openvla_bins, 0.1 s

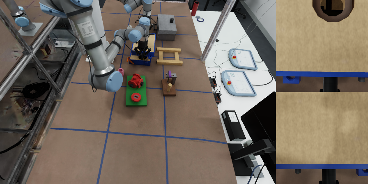R 37 -302 1251, -1 58 81, 99 9 -6, 22. L 77 -593 1459, -2 58 82, -99 -10 5, 22. Camera 986, 1 -58 -82

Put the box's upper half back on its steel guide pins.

125 128 128 128 128 128 0 125 128 128 128 128 129 0
